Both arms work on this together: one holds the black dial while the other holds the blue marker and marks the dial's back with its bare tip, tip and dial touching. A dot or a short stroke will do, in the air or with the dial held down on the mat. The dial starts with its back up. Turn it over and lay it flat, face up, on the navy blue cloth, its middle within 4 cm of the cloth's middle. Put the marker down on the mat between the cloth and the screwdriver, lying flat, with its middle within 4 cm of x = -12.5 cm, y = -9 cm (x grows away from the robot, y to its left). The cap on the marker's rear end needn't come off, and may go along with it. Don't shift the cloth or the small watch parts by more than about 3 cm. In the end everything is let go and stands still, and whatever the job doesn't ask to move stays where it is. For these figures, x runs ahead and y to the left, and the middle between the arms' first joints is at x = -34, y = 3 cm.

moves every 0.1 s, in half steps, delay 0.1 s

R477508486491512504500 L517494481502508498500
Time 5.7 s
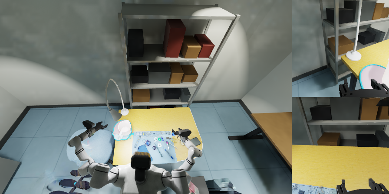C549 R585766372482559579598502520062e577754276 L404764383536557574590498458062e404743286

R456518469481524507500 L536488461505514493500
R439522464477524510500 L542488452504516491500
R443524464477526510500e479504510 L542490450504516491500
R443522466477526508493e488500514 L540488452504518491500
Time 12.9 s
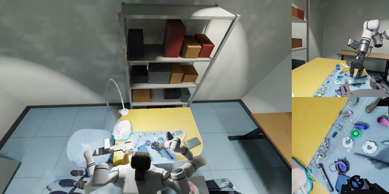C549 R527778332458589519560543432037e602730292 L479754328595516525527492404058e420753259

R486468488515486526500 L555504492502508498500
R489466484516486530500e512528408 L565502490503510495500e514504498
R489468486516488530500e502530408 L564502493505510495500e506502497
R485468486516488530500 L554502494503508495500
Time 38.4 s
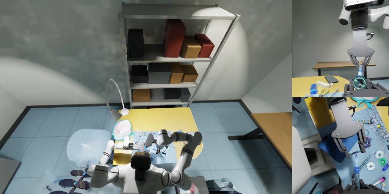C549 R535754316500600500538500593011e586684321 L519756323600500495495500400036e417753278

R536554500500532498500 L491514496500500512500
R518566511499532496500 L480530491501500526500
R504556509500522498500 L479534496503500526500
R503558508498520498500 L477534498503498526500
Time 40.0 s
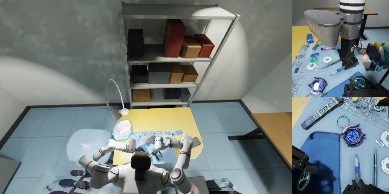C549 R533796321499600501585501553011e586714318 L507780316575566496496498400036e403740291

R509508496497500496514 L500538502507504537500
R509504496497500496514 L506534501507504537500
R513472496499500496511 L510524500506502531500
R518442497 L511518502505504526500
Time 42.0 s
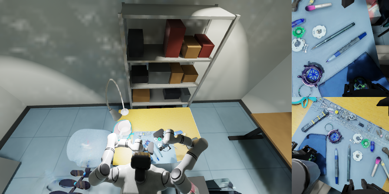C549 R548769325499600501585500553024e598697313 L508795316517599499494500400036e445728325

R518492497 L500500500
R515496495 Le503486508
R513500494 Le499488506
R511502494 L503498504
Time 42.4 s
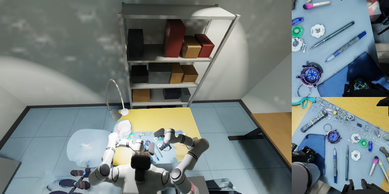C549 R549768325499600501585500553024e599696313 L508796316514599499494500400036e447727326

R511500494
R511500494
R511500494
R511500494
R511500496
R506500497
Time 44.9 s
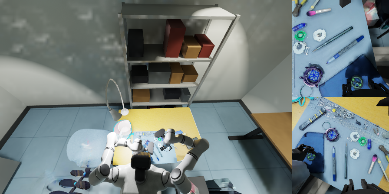C549 R550768324500600501585499553024e599696312 L509790316522597499494500400048e441726326

L445436512498498468500
L441440509498498466500
L441440509498498464500
L442442506496498464500
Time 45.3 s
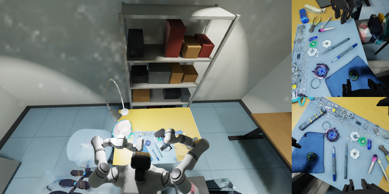C549 R550768324500600501585499553024e599696312 L501774317548588498493501400048e416726319

L444442504494496467500
L463468499494496481500
L483496497497496496500e487508474
hold
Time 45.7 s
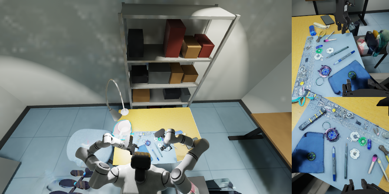C549 R550768324500600501585499553024e599696312 L492765319563578497495500400048e399727303

L501502496
L499502496
L499502496
L499502496
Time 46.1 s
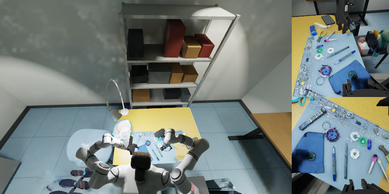C549 R550768324500600501585499553024e599696312 L492765319563578497495501400048e399728302

hold
hold
hold
hold
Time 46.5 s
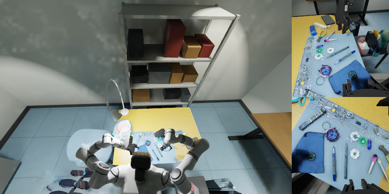C549 R550768324500600501585499553024e599696312 L492765319563578497495501400048e399728302

hold
hold
hold
hold
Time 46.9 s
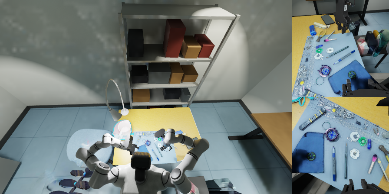C549 R550768324500600501585499553024e599696312 L492765318563578497495501400048e399728302

hold
hold
hold
hold
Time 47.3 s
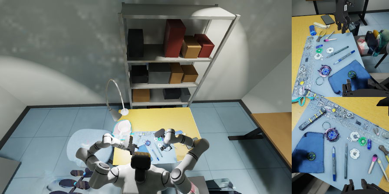C549 R550768324500600501585499553024e599696312 L492765318563578497495501400048e399728302

done
